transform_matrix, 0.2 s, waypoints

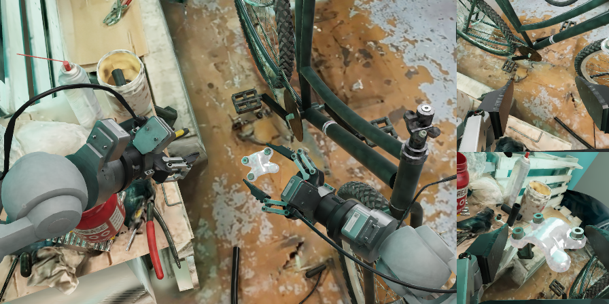R 556 -1 298, 54 78 -30, 81 -39 45, 74. L 559 130 326, 65 -36 -67, -57 -82 -11, 58. Camera 181 -13 1063, 45 8 -89, 17 -99 0
right matrix: -0.233 0.805 0.545 0.556 0.484 -0.390 0.784 -0.001 0.844 0.446 -0.299 0.298; gripper: 0.074
left matrix: 0.509 -0.567 0.647 0.559 -0.457 -0.815 -0.355 0.130 0.729 -0.115 -0.674 0.326; gripper: 0.058

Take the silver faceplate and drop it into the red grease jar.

right matrix: -0.266 0.836 0.480 0.552 0.492 -0.310 0.813 0.013 0.829 0.452 -0.329 0.291; gripper: 0.050
left matrix: 0.456 -0.642 0.616 0.536 -0.511 -0.756 -0.410 0.105 0.729 -0.128 -0.673 0.336; gripper: 0.059
